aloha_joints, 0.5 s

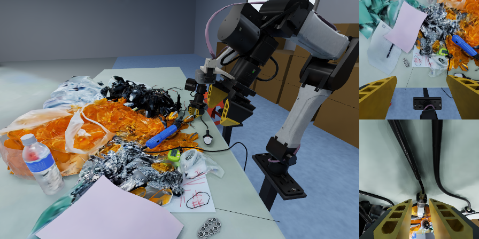R joints -23 76 30 -35 -21 116, 216 -257 21, 28 27 -92, -68 73 1, 30. L joints 12 77 97 -82 5 10, 276 274 312, 48 1 -88, 1 -100 -1, 94. Camera 421 641 503, -11 -87 -49, -99 13 -1
[0.204, 1.340, 1.692, -1.437, 0.091, 0.182, 1.00, -0.404, 1.334, 0.530, -0.604, -0.364, 2.022, 0.32]

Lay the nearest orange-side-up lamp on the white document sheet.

[0.076, 1.393, 1.704, -1.381, 0.083, -0.250, 0.94, -0.340, 1.183, 0.713, -0.948, -0.354, 2.011, 0.21]
